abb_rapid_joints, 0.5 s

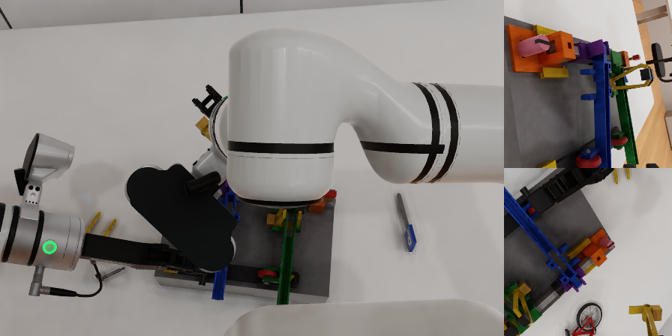R joints 79 109 -123 -90 36 98 -46, 395 31 216, 51 8 -86, 63 64 44, 8. L joints -27 -93 -66 -53 -116 80 -148, 267 81 118, -11 -87 -49, -25 -45 86, 13. Camera 87 33 753, 42 -4 -91, -10 -100 0
T_ROB_R: MoveAbsJ [78.9,109.4,-122.9,-90.3,36.1,98.5,-45.6], vmax, fine, tool0;
T_ROB_R: g_MoveTo 7.9;
T_ROB_L: MoveAbsJ [-27.1,-93.0,-66.3,-53.4,-116.1,79.6,-148.4], vmax, fine, tool0;
T_ROB_L: g_MoveTo 12.8;

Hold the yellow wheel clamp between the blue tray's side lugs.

T_ROB_R: MoveAbsJ [90.6,112.1,-125.5,-77.4,45.4,97.1,-62.5], vmax, fine, tool0;
T_ROB_R: g_MoveTo 0.0;
